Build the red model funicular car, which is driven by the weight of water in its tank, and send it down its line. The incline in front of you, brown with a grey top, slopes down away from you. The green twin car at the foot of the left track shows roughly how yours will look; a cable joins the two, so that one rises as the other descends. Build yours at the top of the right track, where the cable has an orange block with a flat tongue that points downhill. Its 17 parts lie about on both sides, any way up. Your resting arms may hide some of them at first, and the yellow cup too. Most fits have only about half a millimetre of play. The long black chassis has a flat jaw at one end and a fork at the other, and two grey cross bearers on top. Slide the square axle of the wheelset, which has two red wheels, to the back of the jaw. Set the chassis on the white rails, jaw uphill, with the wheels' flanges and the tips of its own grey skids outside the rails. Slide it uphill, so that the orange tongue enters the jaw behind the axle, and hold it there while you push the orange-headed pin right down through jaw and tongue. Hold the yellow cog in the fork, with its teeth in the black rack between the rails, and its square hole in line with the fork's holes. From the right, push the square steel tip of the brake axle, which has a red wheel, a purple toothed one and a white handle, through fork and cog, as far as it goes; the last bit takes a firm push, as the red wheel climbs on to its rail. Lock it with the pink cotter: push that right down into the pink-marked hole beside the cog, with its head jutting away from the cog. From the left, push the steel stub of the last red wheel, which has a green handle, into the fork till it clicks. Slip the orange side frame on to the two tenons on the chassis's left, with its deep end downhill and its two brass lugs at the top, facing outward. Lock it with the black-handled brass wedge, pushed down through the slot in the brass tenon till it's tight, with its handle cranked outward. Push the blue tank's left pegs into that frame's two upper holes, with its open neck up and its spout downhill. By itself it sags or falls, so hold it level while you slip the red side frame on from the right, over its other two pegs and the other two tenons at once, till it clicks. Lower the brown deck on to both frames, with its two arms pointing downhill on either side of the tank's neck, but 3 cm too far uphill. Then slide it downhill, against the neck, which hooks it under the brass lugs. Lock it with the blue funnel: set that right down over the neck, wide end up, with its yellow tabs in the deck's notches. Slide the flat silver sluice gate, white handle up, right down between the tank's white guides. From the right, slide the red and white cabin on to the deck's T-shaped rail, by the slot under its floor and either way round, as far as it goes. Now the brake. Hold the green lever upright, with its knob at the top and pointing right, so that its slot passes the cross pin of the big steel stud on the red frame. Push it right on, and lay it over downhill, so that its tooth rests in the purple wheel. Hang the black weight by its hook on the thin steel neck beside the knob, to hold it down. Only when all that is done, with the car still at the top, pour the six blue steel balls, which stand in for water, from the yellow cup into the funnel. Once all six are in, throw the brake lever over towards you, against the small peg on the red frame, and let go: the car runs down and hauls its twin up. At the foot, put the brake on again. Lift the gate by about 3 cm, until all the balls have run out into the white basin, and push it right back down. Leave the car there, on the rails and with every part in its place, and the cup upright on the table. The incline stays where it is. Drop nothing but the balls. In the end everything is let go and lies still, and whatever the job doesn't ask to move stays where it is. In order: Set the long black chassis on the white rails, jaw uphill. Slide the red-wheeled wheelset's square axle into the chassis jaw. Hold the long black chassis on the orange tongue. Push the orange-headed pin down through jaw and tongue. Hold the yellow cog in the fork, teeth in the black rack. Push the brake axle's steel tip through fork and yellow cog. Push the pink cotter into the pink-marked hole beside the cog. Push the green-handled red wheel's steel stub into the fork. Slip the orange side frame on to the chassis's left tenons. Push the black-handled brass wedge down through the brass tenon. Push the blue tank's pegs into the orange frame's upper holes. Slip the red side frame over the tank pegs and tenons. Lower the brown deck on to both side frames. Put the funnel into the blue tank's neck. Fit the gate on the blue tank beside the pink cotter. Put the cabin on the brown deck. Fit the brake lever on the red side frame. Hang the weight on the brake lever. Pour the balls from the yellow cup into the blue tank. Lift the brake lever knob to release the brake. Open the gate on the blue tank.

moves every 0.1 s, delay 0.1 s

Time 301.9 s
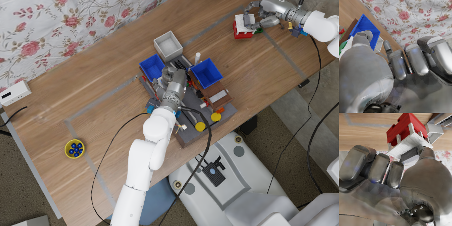C575 R575734399451587492516500401038e690700316 L489728345437539567569491571029e474691205

R497474442500486500490e513516477
R493481439500486500490e510518479
R485486435500486501490
R483491436501487501490
